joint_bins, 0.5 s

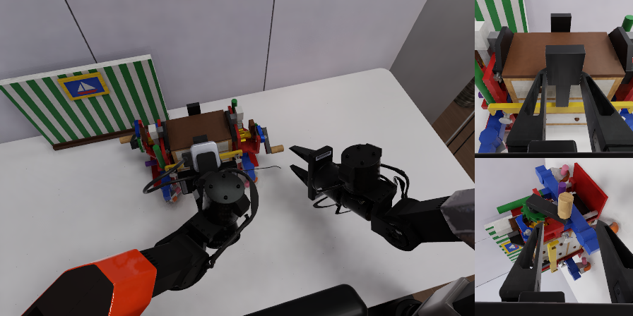R joints 24 94 -25 -46 -2 100, 359 -181 101, 84 33 -43, -46 1 -89, 45. L joints -56 118 -65 -42 54 -10, 398 7 156, 98 -1 -19, -1 -100 0, 28. Camera 58 25 663, 51 -13 -85, -26 -97 0

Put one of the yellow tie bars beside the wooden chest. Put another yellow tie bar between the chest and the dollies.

128 128 128 128 128 128 123 129 135 131 115 129 132 0
